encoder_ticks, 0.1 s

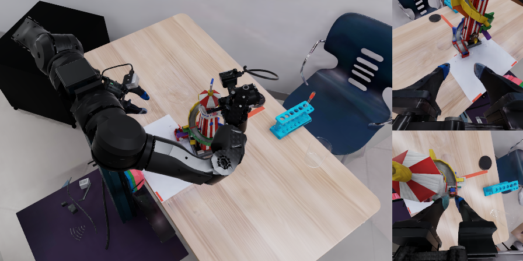R joints 66 35 -68 74 64 39 -59, 377 -70 228, 19 46 -87, 95 -29 5, 12. L joints 25 -71 38 111 -42 8 -11, 202 147 147, 66 -51 -55, -61 -79 0, 51. Camera -98 -572 1094, 33 47 -82, 83 -56 1
2799,2442,1274,2888,2775,2489,1373,12,2329,1238,2482,3313,1569,2141,1919,51

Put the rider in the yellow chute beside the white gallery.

2797,2443,1275,2891,2775,2487,1372,27,2329,1238,2482,3313,1569,2141,1919,52
